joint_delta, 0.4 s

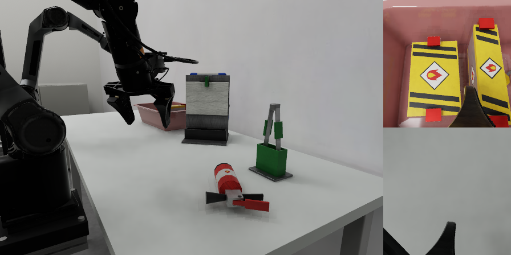R joints 5 61 -31 19 45 -43, 206 -227 142, 33 26 -91, 62 -79 0, 80. L joints -8 105 -70 26 19 -32, 483 256 123, 64 3 -77, 3 -100 -1, 46. Camera -6 -723 243, 53 82 -22, 84 -55 0

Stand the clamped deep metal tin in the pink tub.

R500500500500500500501 L506341559348576683501
